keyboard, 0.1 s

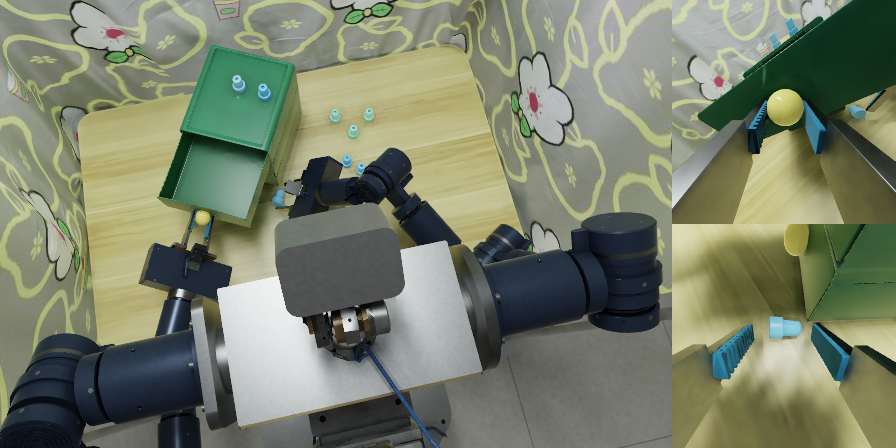R -120 1180 379, -61 77 20, 31 -1 95, 55. L -276 1037 284, 12 19 98, 83 52 -20, 31. Camera 1227, 0 97 26, 100 0 0

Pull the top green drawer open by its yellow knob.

R> f1 x1 L> x31
